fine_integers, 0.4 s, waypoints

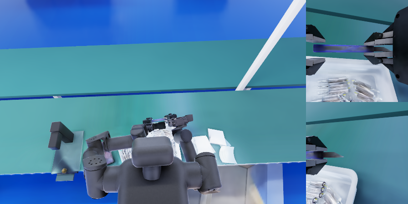R 452 -109 116, 51 34 -79, -81 -11 -57, 16. L 431 4 118, 59 -20 -78, -80 -12 -58, 31. Camera -119 -12 1290, 52 0 -85, -4 -100 -2
45239,-10862,11613,-19481,15659,-2666,1585,43070,401,11767,-19809,18760,-8759,3124

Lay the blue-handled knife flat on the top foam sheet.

44249,-16256,11537,-20605,14835,-1895,0,43043,441,11805,-19887,18829,-8641,3200
